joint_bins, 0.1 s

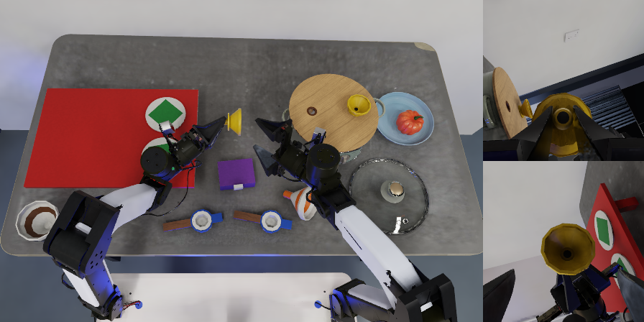R joints 24 75 47 19 -22 97, 367 -68 264, 68 71 -19, -27 0 -96, 88. L joints -26 106 48 73 25 -80, 412 18 247, 60 -77 21, -32 0 95, 15. Camera -1 -3 993, 38 -3 -92, -1 -100 3

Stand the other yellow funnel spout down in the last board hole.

128 128 128 128 128 128 254 128 128 128 127 128 128 0
